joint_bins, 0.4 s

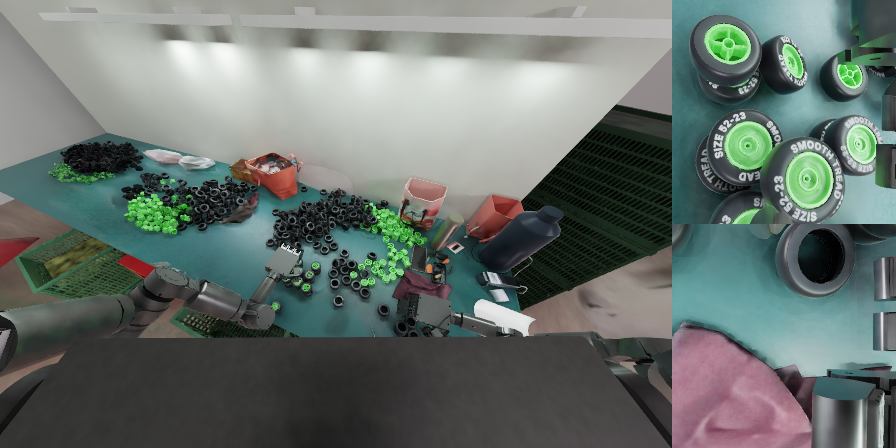R joints -95 45 -166 67 15 55 166, 274 -320 52, 1 -1 -100, -80 -61 0, 55, tips -59 -59 141, -73 -122 140, -49 -142 139, -6 -90 64. L joints -121 -85 -142 -51 -122 -78 48, 480 187 92, 0 -1 -100, 100 9 0, 56, tips -57 79 132, -67 141 126, -46 169 130, -11 105 32. Torso joints 135. Base. Camera 59 -1 867, 66 -1 -75, 0 -100 0

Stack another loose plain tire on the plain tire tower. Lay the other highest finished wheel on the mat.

128 125 128 133 128 126 128 117 128 128 128 128 128 128 128 128 128 128 128 128 123 132 128 116 125 125 135 113 128 128 128 128 128 128 128 128 128 128 128 128 120 128 128 128
